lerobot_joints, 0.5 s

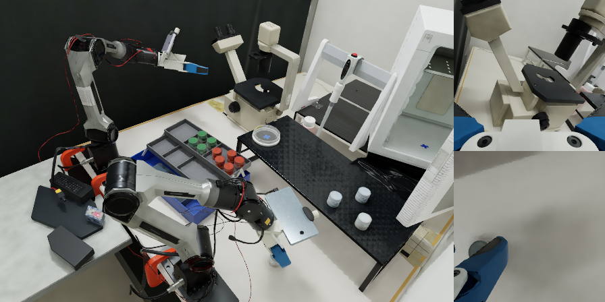R joints -30 50 -24 -2 35 134, 205 -384 55, 46 -19 -87, -36 -93 2, 57. L joints 35 90 -55 -90 60 -128, 457 306 218, 86 -48 -16, -38 -83 42, 59. Camera -255 -626 849, 50 54 -67, 77 -63 7
{"right_j1.pos": -30.5, "right_j2.pos": 50.0, "right_j3.pos": -23.5, "right_j4.pos": -2.0, "right_j5.pos": 35.0, "right_j6.pos": 133.5, "right_grip.pos": 40, "left_j1.pos": 35.1, "left_j2.pos": 90.0, "left_j3.pos": -55.5, "left_j4.pos": -90.3, "left_j5.pos": 59.8, "left_j6.pos": -127.6, "left_grip.pos": 41}

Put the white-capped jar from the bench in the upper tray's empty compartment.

{"right_j1.pos": -30.5, "right_j2.pos": 51.0, "right_j3.pos": -23.5, "right_j4.pos": -2.0, "right_j5.pos": 34.9, "right_j6.pos": 133.3, "right_grip.pos": 40, "left_j1.pos": 35.1, "left_j2.pos": 90.0, "left_j3.pos": -55.5, "left_j4.pos": -90.3, "left_j5.pos": 59.8, "left_j6.pos": -127.6, "left_grip.pos": 42}
